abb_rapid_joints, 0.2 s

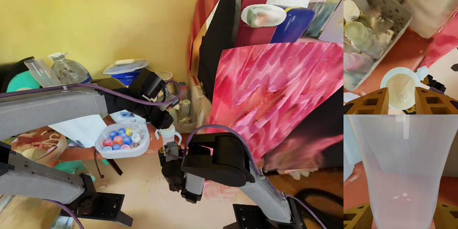R joints 74 136 43 81 59 10, 249 48 26, 96 25 -11, 25 -97 1, 54. L joints -45 79 68 -42 0 0, 261 51 204, 43 -42 -80, -70 -71 0, 22. Camera -80 -5 558, 73 8 -68, 8 -100 -3
T_ROB_R: MoveAbsJ [74.0,136.3,43.3,80.6,59.3,10.1], vmax, fine, tool0;
T_ROB_R: g_MoveTo 53.7;
T_ROB_L: MoveAbsJ [-44.9,79.5,68.4,-41.8,0.1,-0.1], vmax, fine, tool0;
T_ROB_L: g_MoveTo 21.7;

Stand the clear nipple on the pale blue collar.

T_ROB_R: g_MoveTo 45.6;
T_ROB_L: MoveAbsJ [-44.9,79.6,68.4,-41.8,0.1,-0.2], vmax, fine, tool0;
T_ROB_L: g_MoveTo 40.1;
